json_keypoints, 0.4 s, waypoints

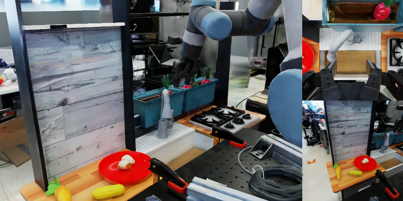R 594 -193 249, 26 0 -97, 0 -100 0, 57. Camera 4 562 494, 67 -67 -31, -71 -71 0
{"arm": {"points": [562.2, -193.2, 365.3, 593.6, -154.7, 249.5, 593.5, -231.6, 249.4]}}

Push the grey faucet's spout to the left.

{"arm": {"points": [570.8, -182.9, 334.3, 602.2, -170.4, 218.5, 602.2, -195.3, 218.4]}}
